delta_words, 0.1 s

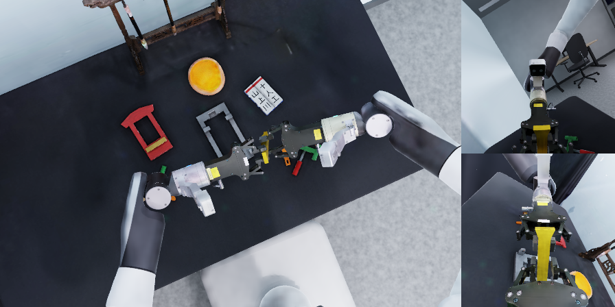R 91 1133 156, -95 22 -20, -29 -49 82, 27. L 74 1103 130, 95 -1 32, 29 49 -82, 18. Camera 1274, 0 99 12, 100 0 0

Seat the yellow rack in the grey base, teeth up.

R right 12 up 3 away 2 tipaway 0 open 1 L right 0 tipaway 0 close 18
